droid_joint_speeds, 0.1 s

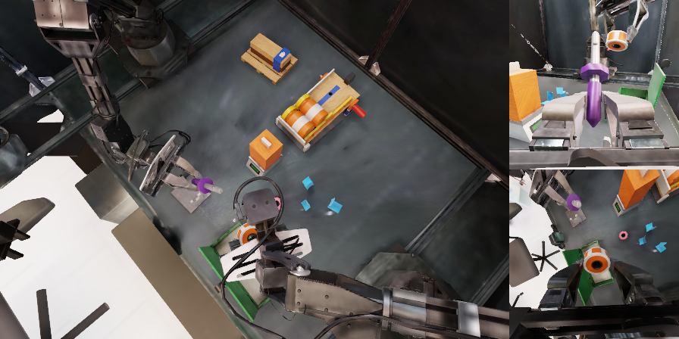R joints 37 -13 29 -22 53 75, -163 -146 189, 3 47 -88, 89 -41 -18, 48. L joints -46 34 32 114 85 -158, -168 31 116, 33 -94 10, -94 -33 0, 14. Camera -187 -190 793, 19 22 -96, 74 -67 -1

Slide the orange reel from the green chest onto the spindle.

[-0.65, -0.24, 0.04, 0.67, -0.75, -2.54, 0.93, 0.00, 0.00, 0.00, 0.00, 0.00, 0.00, 1.00]
